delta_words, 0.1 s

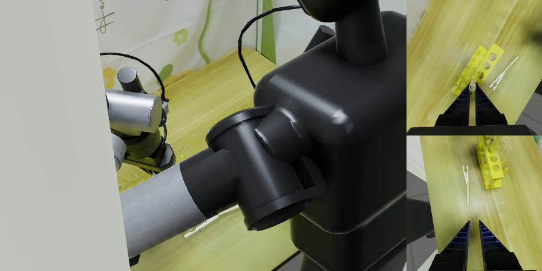R 151 1081 989, -47 87 -18, -45 -5 89, 23. L -103 1075 933, 15 93 34, 94 -3 -34, 13. Camera 1198, 0 72 70, 100 0 0

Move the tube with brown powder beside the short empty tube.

R right 0 open 1 L up 7 near 3 tipaway 2 close 13
